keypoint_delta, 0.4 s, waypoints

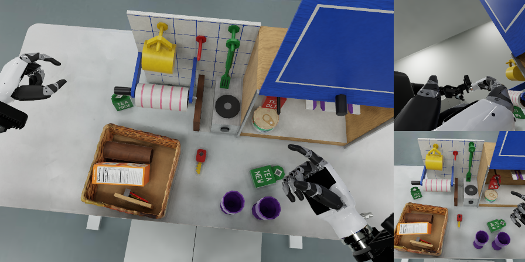R 171 497 108, -78 -55 29, 4 42 91, 68, tips -3 125 207, 1 194 207, -19 118 166, -41 124 160, -62 131 156. L -295 584 335, 81 41 42, -28 -38 88, 31, tips 13 118 202, 14 169 216, 27 115 170, 49 119 164, 70 124 158. Camera 757, 1 95 32, 100 -1 0

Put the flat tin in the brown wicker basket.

R500516474560461584538525551m500500500 L500500500499498504502501496t500500500i500500500m500500500
